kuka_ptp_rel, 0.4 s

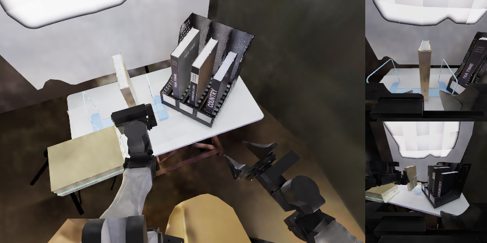R joints 42 79 32 42 -3 0, 304 40 165, 70 71 -8, 72 -70 0, 74. L joints 15 83 32 41 -14 -3, 391 396 128, 86 48 -18, 49 -87 1, 74. Camera 93 168 744, 44 8 -90, 19 -98 0

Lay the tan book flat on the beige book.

L: PTP_REL {A1 1.00, A2 7.69, A3 6.69, A4 1.01, A5 0.98, A6 0.17}
